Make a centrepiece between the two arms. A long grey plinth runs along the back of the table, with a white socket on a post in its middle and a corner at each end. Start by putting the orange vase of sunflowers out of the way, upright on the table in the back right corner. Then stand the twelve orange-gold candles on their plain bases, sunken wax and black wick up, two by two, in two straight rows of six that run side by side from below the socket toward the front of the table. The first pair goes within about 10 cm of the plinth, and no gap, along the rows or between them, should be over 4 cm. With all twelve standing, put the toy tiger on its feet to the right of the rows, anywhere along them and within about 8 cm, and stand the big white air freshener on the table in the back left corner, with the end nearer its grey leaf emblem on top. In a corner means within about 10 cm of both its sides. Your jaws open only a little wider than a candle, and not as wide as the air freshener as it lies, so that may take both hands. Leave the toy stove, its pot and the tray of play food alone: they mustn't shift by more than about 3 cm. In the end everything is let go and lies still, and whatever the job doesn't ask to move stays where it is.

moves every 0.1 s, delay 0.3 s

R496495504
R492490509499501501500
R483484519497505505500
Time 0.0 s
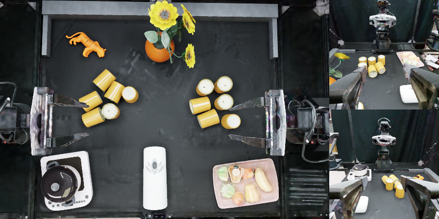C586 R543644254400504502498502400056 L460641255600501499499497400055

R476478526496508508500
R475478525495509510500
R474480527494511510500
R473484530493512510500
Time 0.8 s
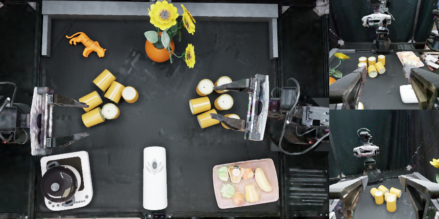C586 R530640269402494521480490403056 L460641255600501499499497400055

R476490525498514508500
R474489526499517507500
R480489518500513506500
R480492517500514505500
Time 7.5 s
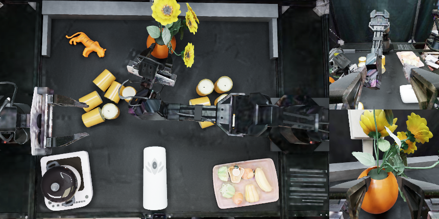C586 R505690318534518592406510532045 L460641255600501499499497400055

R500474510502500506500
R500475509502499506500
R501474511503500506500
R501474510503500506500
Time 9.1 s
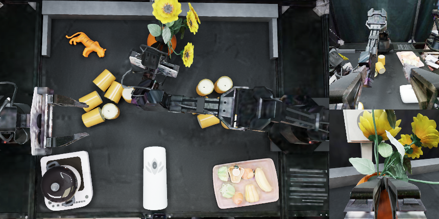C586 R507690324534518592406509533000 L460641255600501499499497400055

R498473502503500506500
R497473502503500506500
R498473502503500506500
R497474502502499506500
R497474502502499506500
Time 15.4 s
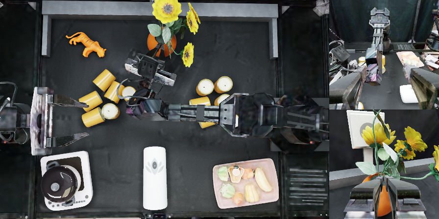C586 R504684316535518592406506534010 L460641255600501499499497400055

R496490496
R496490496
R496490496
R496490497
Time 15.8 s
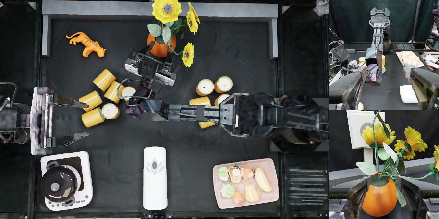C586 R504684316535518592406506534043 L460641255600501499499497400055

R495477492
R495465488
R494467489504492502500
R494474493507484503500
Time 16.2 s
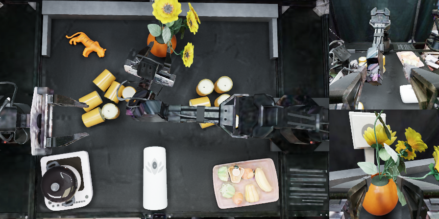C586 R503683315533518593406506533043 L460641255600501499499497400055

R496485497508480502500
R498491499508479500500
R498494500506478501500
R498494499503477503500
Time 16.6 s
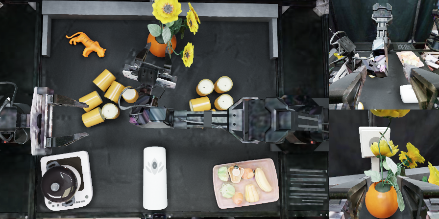C586 R501675312519512597402503519043 L460641255600501499499497400055

R498493499501477504500
R498494499500478504500
R498495500498478505500
R499496501497479505500
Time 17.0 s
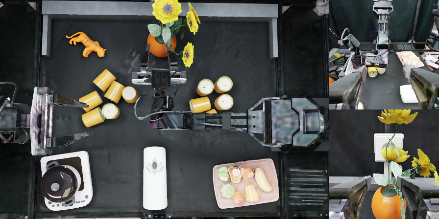C586 R501673312491508599400500491043 L460641255600501499499497400055

R501497503495480506500
R502498504493481506500
R502498505491482506500
R501498504490482505500
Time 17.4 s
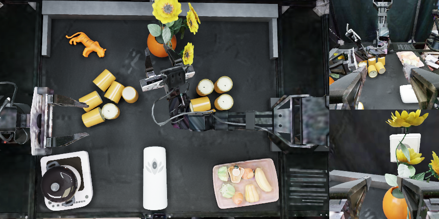C586 R499671310464510593407491465043 L460641255600501499499497400055

R501499504489483505500
R502501504488483505500
R502504504487484503500
R502506504486485501500
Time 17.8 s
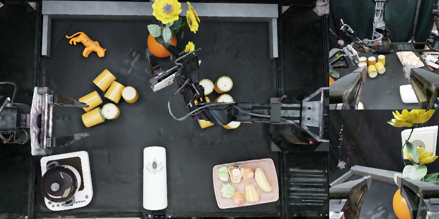C586 R498669310442516580419478446043 L460641255600501499499497400055

R501508504484486499500
R502510504483486497500
R503512504483488494500
R503513505483489492500
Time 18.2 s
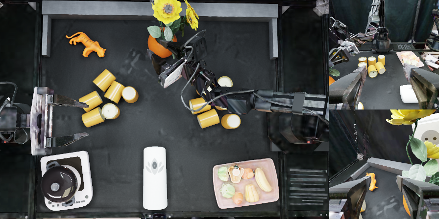C586 R498669309426526562433463436043 L460641255600501499499497400055

R502512505483491489500
R501511507484493487500
R498505505487494489500
R499503507491499489500
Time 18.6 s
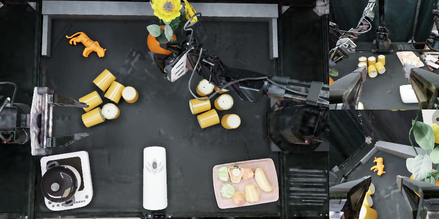C586 R498673308421544543439454435043 L460641255600501499499497400055

R499504507493500486500
R500507509495501480500
R501510510497502477500
R499510508499505477500
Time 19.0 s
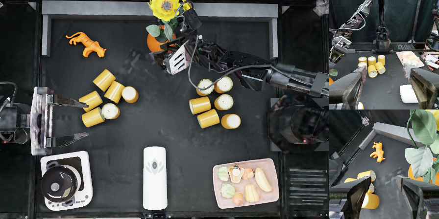C586 R499674307425559530437451440043 L460641255600501499499497400055

R498510506500507478500
R496509502503508479500
R497508501505509480500
R497507502507510482500
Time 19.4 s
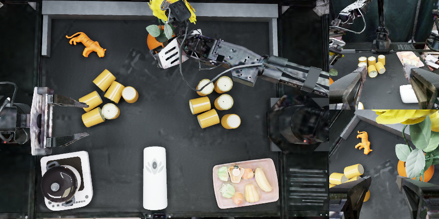C586 R500676310446578531423469445043 L460641255600501499499497400055

R497507502508511483500
R497506503510513484500
R497506502511514485500
R497506501513514488500
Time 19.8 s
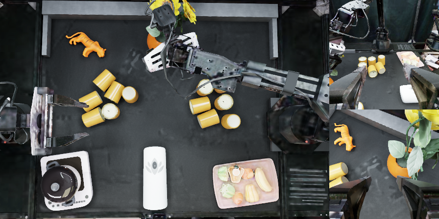C586 R500678310470585542412492453043 L460641255600501499499497400055

R497506502514514489500
R498505502515514491500
R498504503516515492500
R498504502517515493500
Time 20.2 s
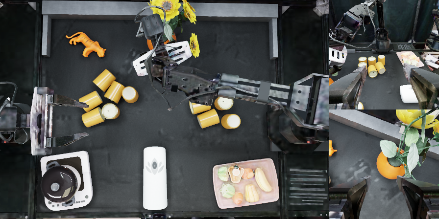C586 R501680310493581558406513469043 L460641255600501499499497400055

R499504502517515494500
R498503501517514496500
R498503501518514498500
R499503502518514498500
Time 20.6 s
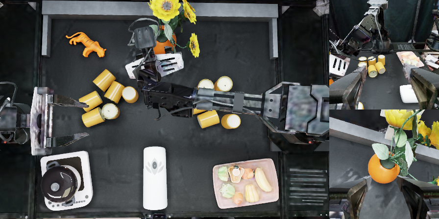C586 R501681311511568573404526490043 L460641255600501499499497400055

R499502501519514499500
R499502501519514501500
R499502501519514503500
R500502501519514504500
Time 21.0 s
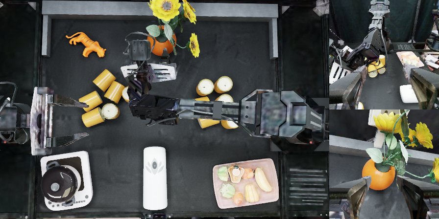C586 R501681311526550582405529512043 L460641255600501499499497400055

R500502501519514504500
R500503499518513506500
R500503499518512508500
R499504499514509507500
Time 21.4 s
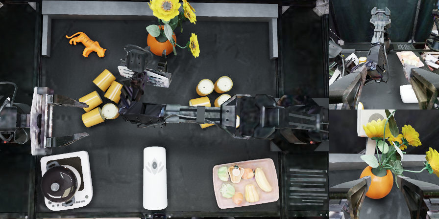C586 R501682312538532587408521533043 L460641255600501499499497400055

R500507500510507505500
R500507500507505504500
R499505499504503503500
R500503500502502501500
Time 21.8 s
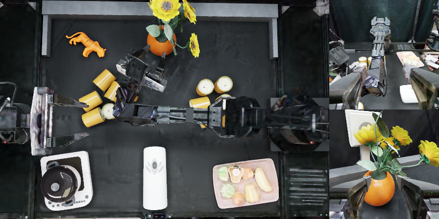C586 R501683312546520586412508546043 L460641255600501499499497400055

hold
hold
hold
hold
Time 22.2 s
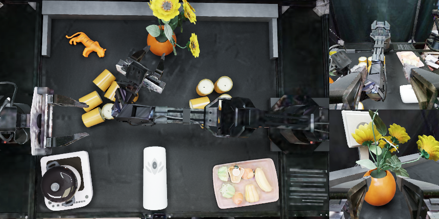C586 R500684312548518586412505548043 L460641255600501499499497400055

hold
hold
hold
hold
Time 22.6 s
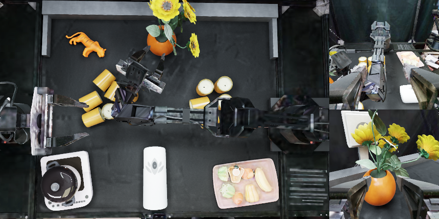C586 R500684312548518586413504548043 L460641255600501499499497400055

R503502505500497500500
R505502508500494500500
R508501511500492500500
R510496514500491502500
R512498516499489501500
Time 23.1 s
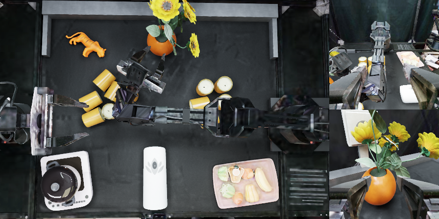C586 R501687312546517587411505546043 L460641255600501499499497400055

R513499520499488501500
R514499525499487501500
R513499526500487501500
R511499521500491500500
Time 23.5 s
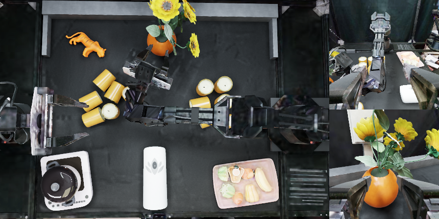C586 R503688316533517593406504533043 L460641255600501499499497400055

R509498518500496500500
R508498516
R507498515
R507497514
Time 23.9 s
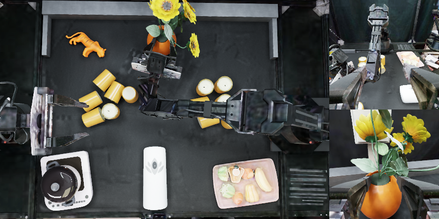C586 R506689323521518596402504521043 L460641255600501499499497400055

R506497510
R507497510
R507497511
R507498511
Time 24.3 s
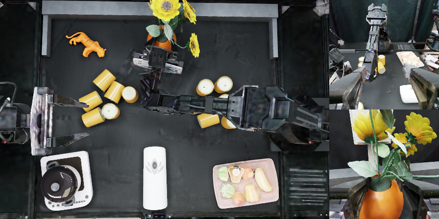C586 R507690326521518596402504520043 L460641255600501499499497400055

R507498510
R507498508
R506497505
R505497504
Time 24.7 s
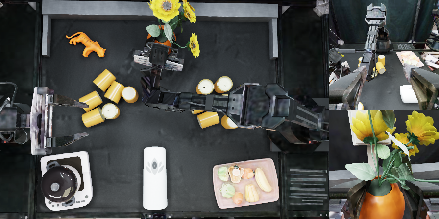C586 R507690329521518596402504520043 L460641255600501499499497400055

R506497503
R504497503499501501460
R504497502499501501460
R504498502500501500470
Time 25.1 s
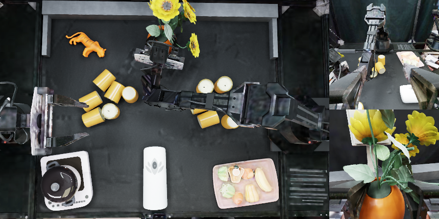C586 R508690329521518596402504521037 L460641255600501499499497400055

R504497502500501500489
R504498502500501500493
R504498502500501500493
R504498502500501500493
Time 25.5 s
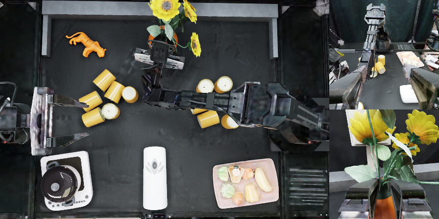C586 R507690329521518596402504520008 L460641255600501499499497400055

R504497502
R504497502
R504497502
R504498502
R504498502
R504497502
R504497502
R504498502
R504498502
R503498502
R503498502
R503498502
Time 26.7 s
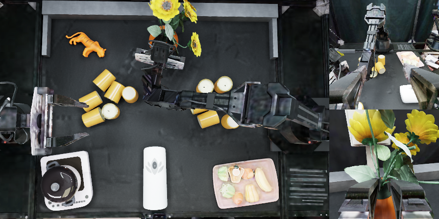C586 R508690329521518596402503520008 L460641255600501499499497400055

R503498502
R503498502
R503498502
R502498502
R501499501
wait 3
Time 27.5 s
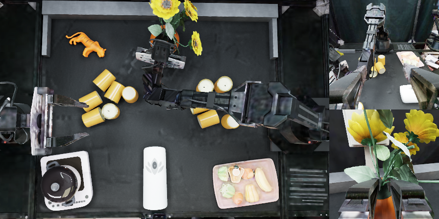C586 R509690330522518596402503521008 L460641255600501499499497400055

R502488499
R505476498
R517473495500498500493
R528476491
R523486492500497500493
R525494493500497501493
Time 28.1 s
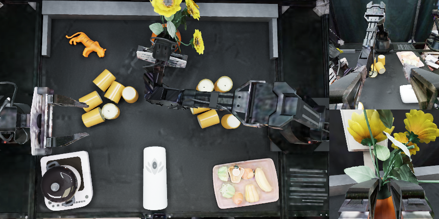C586 R511684329522518596402504521008 L460641255600501499499497400055

R530499492500496500493
R529500493501496500493
R530501495500496500493
R534502498500496500493
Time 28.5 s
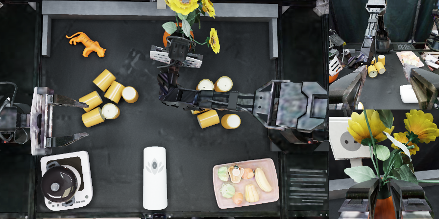C586 R523681327520519596402504519008 L460641255600501499499497400055

R533503499500496499493
R535504502500497499493
R537505504500497499493
R534505504500497499493
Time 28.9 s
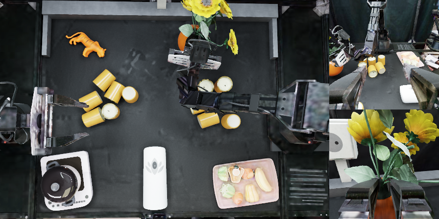C586 R534680326516519597401503515008 L460641255600501499499497400055

R535507505500497499493
R537507505500497499493
R534508505500497498493
R535507505500497498493
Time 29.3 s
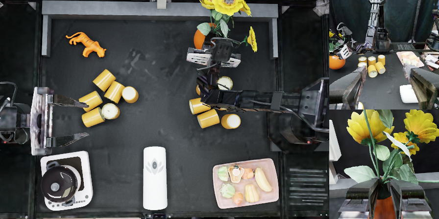C586 R547680328513519597401502513008 L460641255600501499499497400055

R537508505500497498493
R534508505500497498493
R536509505499497498493
R538510505499497497493
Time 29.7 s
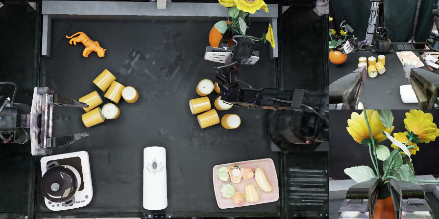C586 R560680329510518598400501509008 L460641255600501499499497400055

R530509504499498497493
R529509504499497497493
R530510504499497498493
R525510503499498498493
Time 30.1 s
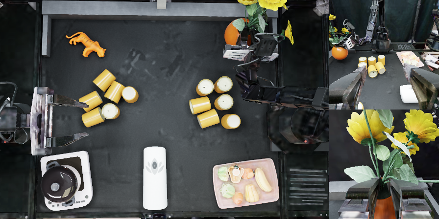C586 R573680332507517598400501507008 L460641255600501499499497400055

R522514503498499497493
R519517502498498497493
R517517502498498497493
R513519501498499497493
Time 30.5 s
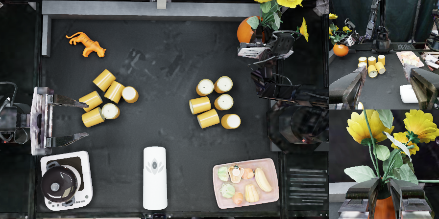C586 R581680333504517598400500504008 L460641255600501499499497400055

R507521500498499497493
R505522499498499496493
R506521499498500496493
R505518499497500496493
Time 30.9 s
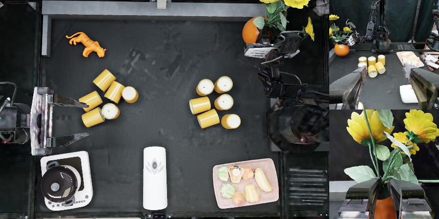C586 R586683334502517599400499503008 L460641255600501499499497400055

R504517499497501496493
R503518499497501497493
R503520498498501497493
R503519499498500497493
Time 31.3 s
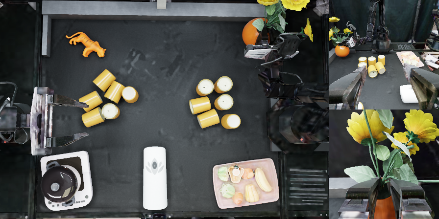C586 R587686334502517599400500502008 L460641255600501499499497400055

R502515498498500497493
R503513498498500497493
R503512498498501497493
R503512498498501497493
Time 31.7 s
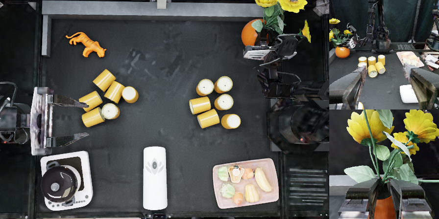C586 R587688334502517599400500502008 L460641255600501499499497400055

R503511498498501497493
R503511498497501497493
R503511498497501497493
R502511498497500497493
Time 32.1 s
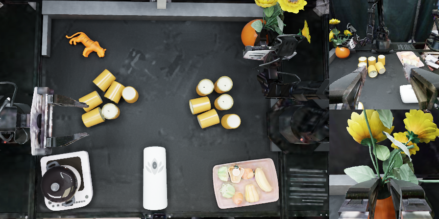C586 R587688334502516599400500502008 L460641255600501499499497400055

R502510498498500497493
R502509498498500497493
R503509498498501497493
R503510498498501497493
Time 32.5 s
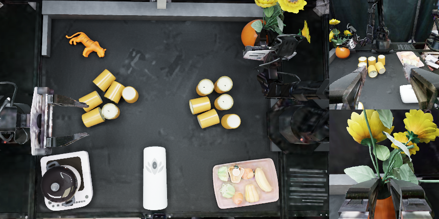C586 R587689334502517599400500502008 L460641255600501499499497400055

R503510499498501497493
R502509498498500497493
R502510498498500497493
R503510498498501497493
R503510498498501497493
R503510498498501497493
R502510498498500497493
R502510498498500497493
R502510498498500497493
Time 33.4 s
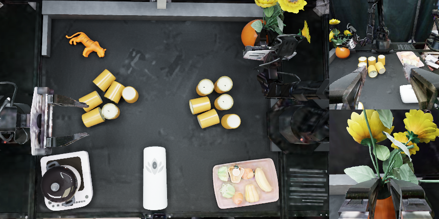C586 R587689334502517599400500502008 L460641255600501499499497400055

R503510498498501497493
R503510498498501497493
R503510498498501497493
R503510498498501497493
R502510498498501497493
R502512498498500497493
R502514498498500497493
R503516498498500497493
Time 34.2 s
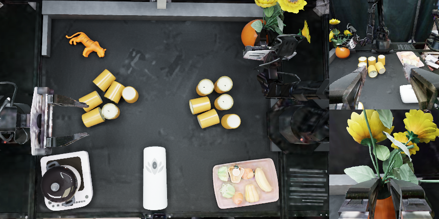C586 R587689334502517599400500502008 L460641255600501499499497400055

R503517498498501496493
R504517498498501496493
R503517498497501497493
R500500500500500500493
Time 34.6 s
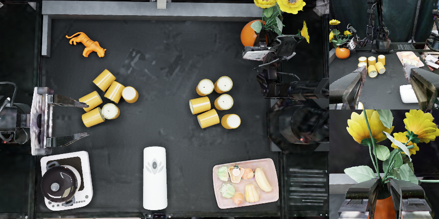C586 R587690334502516599400500502008 L460641255600501499499497400055

hold
hold
R502507499
R502508499
